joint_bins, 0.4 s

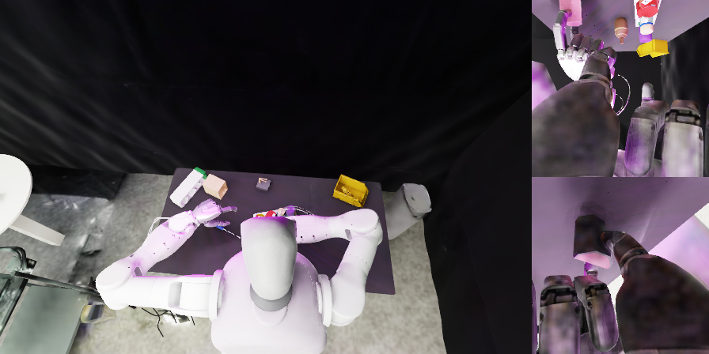R joints 90 -29 -28 109 -125 8 12, 247 42 66, 0 0 -100, -10 -99 0, 19, tips -42 -81 196, -42 -109 197, -25 -78 97, -4 -80 91, 14 -84 82. L joints 22 -82 47 110 -106 -31 32, 358 190 201, 18 -64 -74, 70 -44 55, 56, tips -49 70 195, -48 138 196, -22 83 95, -3 85 90, 15 90 78. Camera -93 -1 1357, 50 3 -87, 4 -100 -1

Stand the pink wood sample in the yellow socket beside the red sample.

129 128 128 127 128 126 129 2 128 128 128 128 128 128 128 128 128 128 128 128 128 128 128 128 128 128 128 128 128 128 158 128 128 128 128 128 128 128 128 128 128 128 128 128 128 128
